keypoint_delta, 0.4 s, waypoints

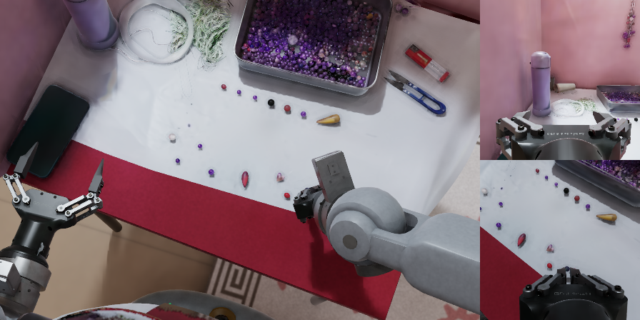R 113 1115 242, -13 92 36, 94 0 34, 8. L -254 991 278, 24 22 94, 97 0 -25, 102. Camera 1147, 0 97 26, 100 0 0

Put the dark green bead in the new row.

R428505595506498506494498502 L500500500500500500500500500
